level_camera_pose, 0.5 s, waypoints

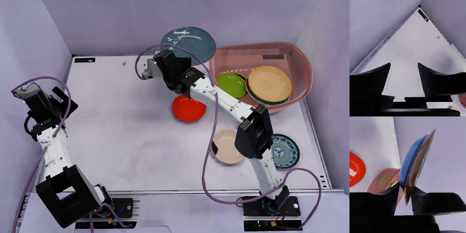R 27 706 657, 5 46 89, 4 -89 46, 29. L -449 778 497, -34 55 76, 75 -32 57, 82. Camera 961, -3 86 51, 100 3 0
R507677414505546589504411546029 L388694374466555576575468557082

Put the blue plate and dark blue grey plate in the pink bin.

R557673409550547572527412539000 L388695374466555576575468557083
